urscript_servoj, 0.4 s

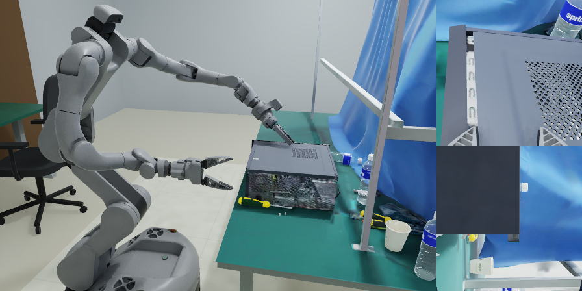R joints -58 -22 -61 -98 -59 -59 -31, 505 -69 144, 100 -1 0, 0 0 100, 119. L joints 5 58 53 -80 -84 34 3, 748 281 172, 71 -29 -64, -19 -95 23, 49. Base. Camera 657 -1268 703, -16 93 -34, 99 17 0
servoj([-1.0116, -0.3911, -1.0613, -1.7122, -1.0248, -1.0262, -0.5488]) # right
rq_move(2) # right
servoj([0.0807, 1.0102, 0.9251, -1.3936, -1.4733, 0.5885, 0.0598]) # left
rq_move(150) # left
set_base([0.000, 0.000, 0.0000])

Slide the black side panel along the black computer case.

rq_move(1) # right
servoj([0.0888, 0.9859, 0.9209, -1.4342, -1.4945, 0.5877, 0.1282]) # left
rq_move(149) # left
